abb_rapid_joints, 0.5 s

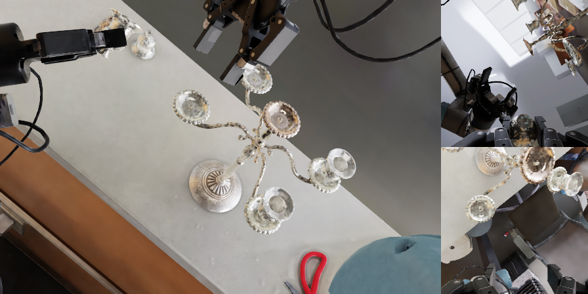R joints 101 -74 66 -51 -72 -109, 409 -121 352, -54 21 -81, -78 -48 40, 68. L joints 39 -54 125 -267 -105 -64, 425 3 308, 38 -88 27, 55 -2 -83, 34. Camera 0 -1 847, 50 -25 -83, 15 -92 36
T_ROB_R: MoveAbsJ [101.2,-73.9,66.5,-51.4,-71.9,-109.2], vmax, fine, tool0;
T_ROB_R: g_MoveTo 68.1;
T_ROB_L: MoveAbsJ [39.3,-54.4,125.3,-267.3,-105.4,-64.4], vmax, fine, tool0;
T_ROB_L: g_MoveTo 34.1;

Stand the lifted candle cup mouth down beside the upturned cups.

T_ROB_R: MoveAbsJ [95.7,-102.1,100.5,-78.5,-84.3,-70.2], vmax, fine, tool0;
T_ROB_R: g_MoveTo 67.8;
T_ROB_L: g_MoveTo 0.0;
